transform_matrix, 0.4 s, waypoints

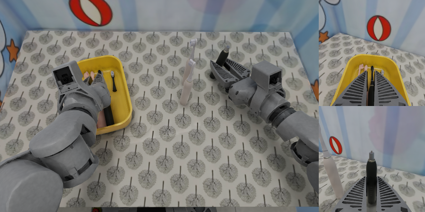R 517 -272 68, 90 26 -34, 28 -96 0, 26. L 515 109 71, 77 3 -63, 14 -98 13, 18. Base. Camera 177 -28 580, 40 -7 -91, -16 -99 1
right matrix: 0.327 0.280 0.903 0.517 0.092 -0.960 0.265 -0.272 0.941 -0.004 -0.339 0.068; gripper: 0.026
left matrix: 0.616 0.143 0.775 0.515 0.188 -0.982 0.031 0.109 0.765 0.126 -0.632 0.071; gripper: 0.018
base: 0.000 0.000 0.000

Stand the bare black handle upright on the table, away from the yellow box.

right matrix: 0.333 0.280 0.900 0.516 0.094 -0.960 0.264 -0.273 0.938 -0.004 -0.346 0.064; gripper: 0.000
left matrix: 0.650 0.129 0.749 0.532 0.183 -0.983 0.011 0.100 0.737 0.130 -0.663 0.039
